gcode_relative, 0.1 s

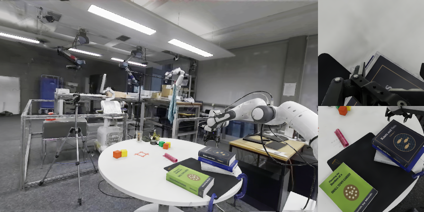R 735 -342 124, 9 -14 -99, -74 -67 3, 87. Camera 68 939 549, 73 -67 -7, -67 -74 8

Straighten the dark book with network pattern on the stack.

G91 G1 X-0.1 Y-0.3 Z-1.8 A-0.1 B-0.2 C-0.1 S87.6
